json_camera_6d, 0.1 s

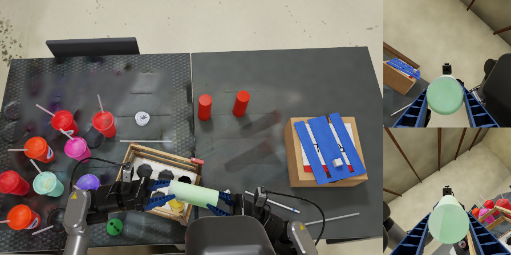R 56 211 973, -86 -47 -19, 8 -50 86, 56. L -57 184 970, 96 -21 -20, -7 50 -86, 52. Camera 1308, -1 -38 -92
{"right": {"position": [0.056, 0.211, 0.973], "rotation": [0.496, -0.728, -0.472, 0.081, -0.503, 0.861], "gripper": 0.056}, "left": {"position": [-0.057, 0.184, 0.970], "rotation": [-0.281, -0.839, -0.465, -0.074, 0.502, -0.862], "gripper": 0.052}}

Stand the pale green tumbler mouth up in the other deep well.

{"right": {"position": [0.056, 0.212, 0.974], "rotation": [0.496, -0.728, -0.472, 0.081, -0.503, 0.861], "gripper": 0.016}, "left": {"position": [-0.057, 0.184, 0.970], "rotation": [-0.281, -0.840, -0.465, -0.074, 0.502, -0.862], "gripper": 0.018}}
